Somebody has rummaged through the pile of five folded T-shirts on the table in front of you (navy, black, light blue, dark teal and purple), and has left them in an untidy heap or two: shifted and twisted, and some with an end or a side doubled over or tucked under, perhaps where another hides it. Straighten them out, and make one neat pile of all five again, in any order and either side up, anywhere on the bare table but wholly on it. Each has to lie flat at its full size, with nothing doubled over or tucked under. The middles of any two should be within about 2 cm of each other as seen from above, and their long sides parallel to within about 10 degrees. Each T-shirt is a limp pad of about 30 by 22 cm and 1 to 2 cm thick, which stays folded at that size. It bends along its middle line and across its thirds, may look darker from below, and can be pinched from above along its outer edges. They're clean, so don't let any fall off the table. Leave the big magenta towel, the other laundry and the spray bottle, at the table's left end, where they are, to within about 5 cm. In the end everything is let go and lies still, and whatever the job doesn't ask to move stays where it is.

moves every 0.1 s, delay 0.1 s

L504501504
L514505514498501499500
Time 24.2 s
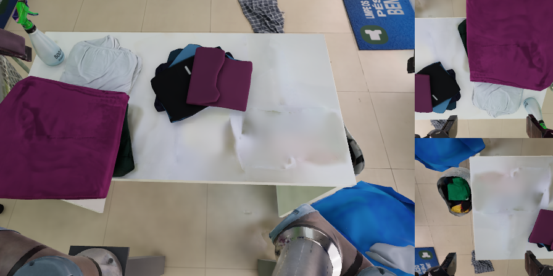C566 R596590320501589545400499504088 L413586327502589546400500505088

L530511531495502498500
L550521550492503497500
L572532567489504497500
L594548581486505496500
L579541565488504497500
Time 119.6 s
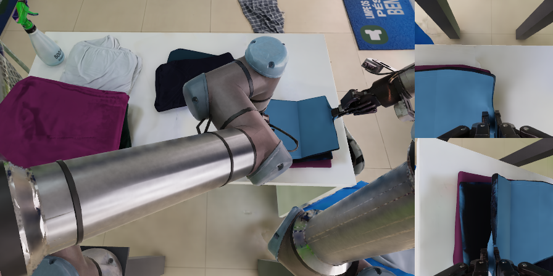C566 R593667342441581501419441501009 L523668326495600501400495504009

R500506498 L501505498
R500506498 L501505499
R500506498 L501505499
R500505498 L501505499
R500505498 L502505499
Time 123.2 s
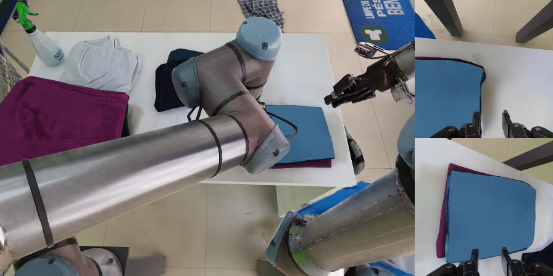C566 R586657348443582497418443491032 L517658329495600500400495493031

R451456540508477494500 L468456518501475499500
R446453546509474493500 L465452520501472499500
R441449550509472493500 L462448522501469499500
R453460539507478494500 L470459518500476499500
R451459540507477494500 L469458518500475499500
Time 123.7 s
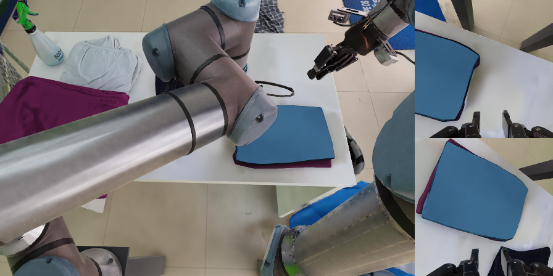C566 R571643361451587491420451466032 L508644335496600500406496466031

R450457541508477494500 L468456519500474499500
R445453546509474493500 L465452521501471499500
R440449550509472493500 L462448523501469499500
R453460539507478494500 L470459517501476500500
R451459540507477494500 L469458518500475500500
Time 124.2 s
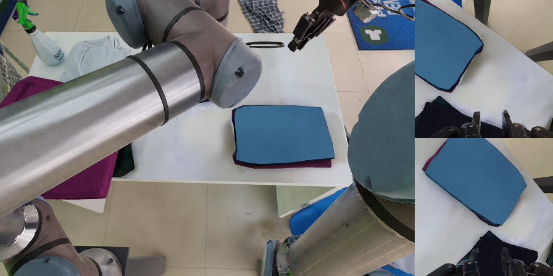C566 R556630374460591487428460443032 L498631341497600499419497442031

R465471528505484496500 L478470512500482500500
R476480520504489497500 L485479509500487500500
R486489512502494499500 L491487505500492499500
R493495506501497499500 L496493502500496499500
R497498503 L498496501
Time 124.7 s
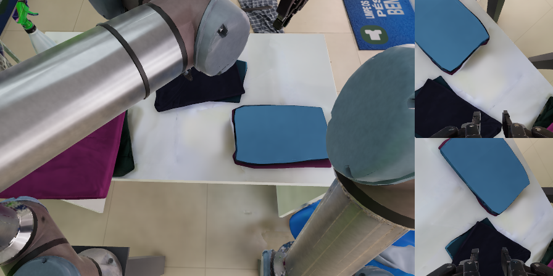C566 R546621383466593485437466430032 L491622345497600499430497428031

R499499501 L499498500
hold
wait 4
L501504505500498500500
L501514518500491498500
L500529537500481494500
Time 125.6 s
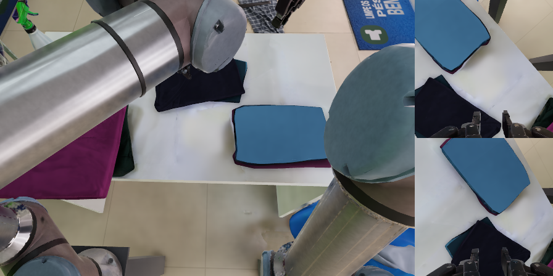C566 R545621383467593485437466430032 L491622345498600499432498427031

L496547560499469491500
L488565582499458487500
L476582599498449484500
L477568581498458487500
L465577587497454485500
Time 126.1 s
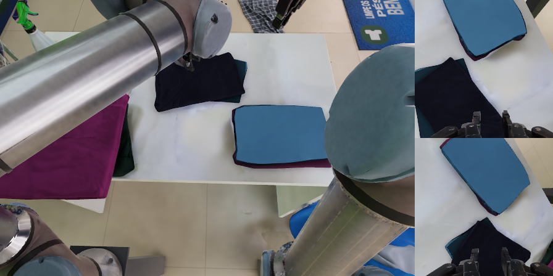C566 R545621383467593485437466430032 L490636364508600499459503409031

L452583589497451484500
L459567571498461487500
L447574573497458485500
L439576569497457485500
L433577566497457484500
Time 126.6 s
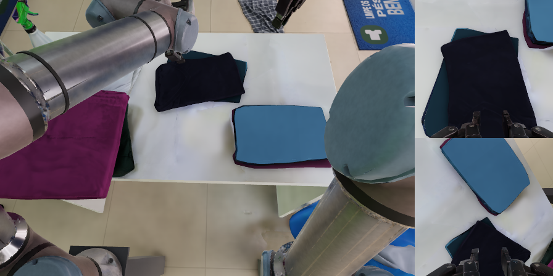C566 R545621383467593485437466430032 L478657389523597504504503400031

L434572557497461485500
L445557542498469488500
L462539526498480492500
L476524514499488495500
L487514507499494498500
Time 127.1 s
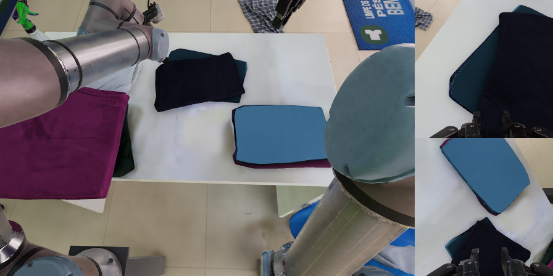C566 R545621383467593485437466430032 L461675404533593512540498408031

L494508503499497499500
L497505501
L499504500
L499502500
hold
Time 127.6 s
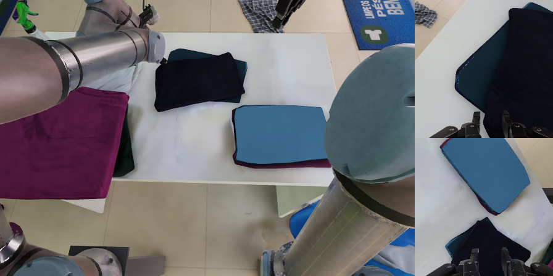C566 R545621383467593485437466430032 L459678406534593513543497410031

hold
R497507500501497500500
R488526501503488498500
R476554500507476495500
R463584497510462491500
R451609492513450488500
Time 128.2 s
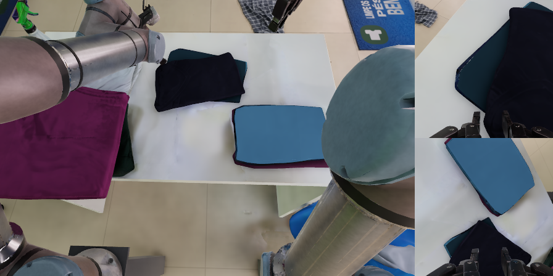C566 R543626383469594485443469424032 L459678406534593513543496410031

R459591491510458490500
R454600484511452489500
R453602477510450489500
R451604471510447488500
R455596469509450488500
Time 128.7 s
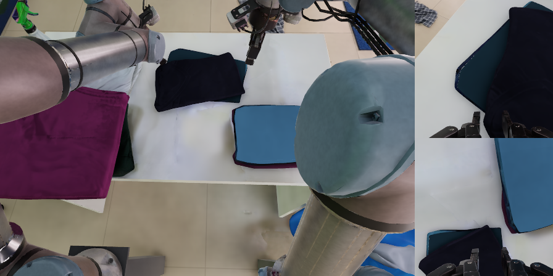C566 R529655380488598486484484403032 L459678406534593513543496410031

R465576472507460490500
R477552479505473493500
R487531486503484496500
R493517492501491498500
R497509496500496499500
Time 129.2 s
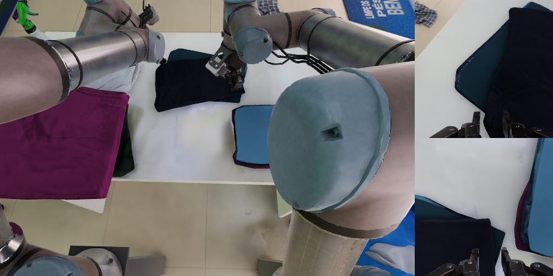C566 R519676373501600491520491402032 L459678406534593513543496410031

R499505497
R500504498
R500503499
hold
hold
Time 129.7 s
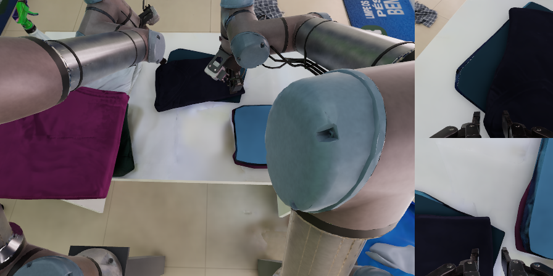C566 R519677373502600491523491403032 L459678406534593513543496410031

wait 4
R500500500 L500502500
R499501500 L500502500
L500503500
R499502500 L500504499
R499503500 L500505499
R499504500 L500506499
R499505500 L500507499
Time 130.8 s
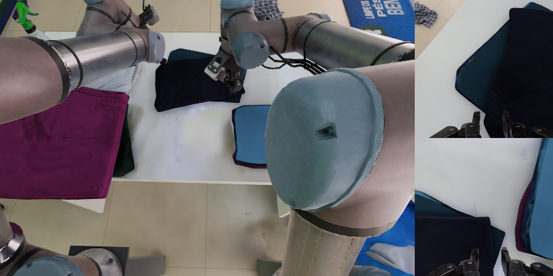C566 R519678373502600491522491403032 L459678406534593513543497410031

R499505499 L500506499
R499505499 L500506499
R499505499 L500506499
R500505499 L500506499
R500504499 L500506499
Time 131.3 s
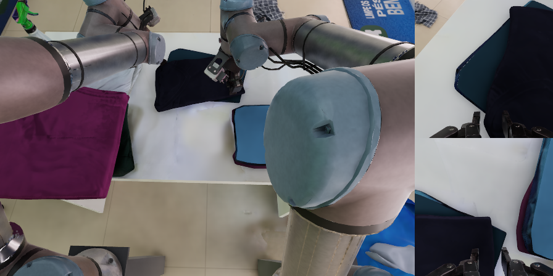C566 R518679373502600491522491403032 L459679406534593513543497410031

R500504499 L500506499
R500505499 L500506499
R500505499 L500507500
R500505499 L500506500
R500505499 L500506500
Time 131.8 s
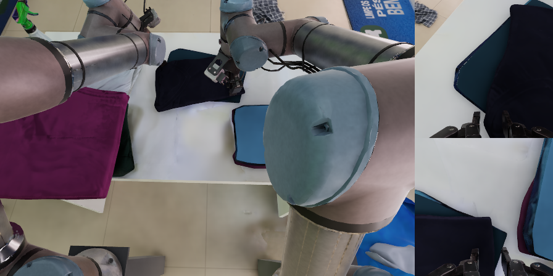C566 R518680373502600491522491403032 L459680406534593513543497410031

R500505499 L500506499
R500505500 L500506499
R500504500 L500506499
R500505500 L500506499
R500505499 L500506499
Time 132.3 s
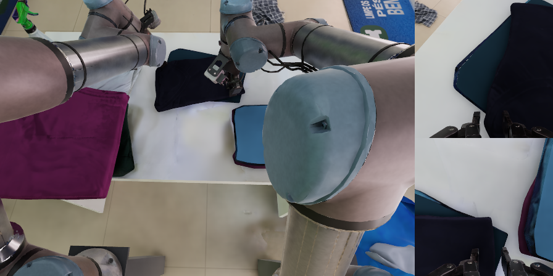C566 R518681373502600491522491403032 L459681406534593513543497410031

R500505499 L500506499
R500505499 L500506499
R500504499 L500506499
R500505499 L500506499
R500505499 L500506499
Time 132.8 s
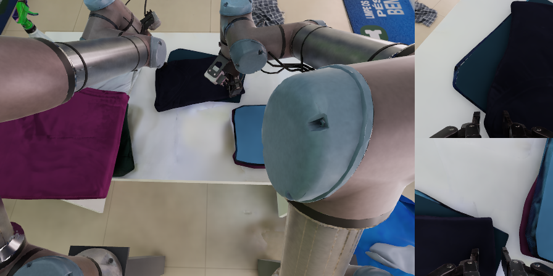C566 R518682373502600491522491403032 L459682406534593513543497410031

R500505499 L499506499
R500500500 L500500500
R500500500 L500500500
R500499500
R500498499
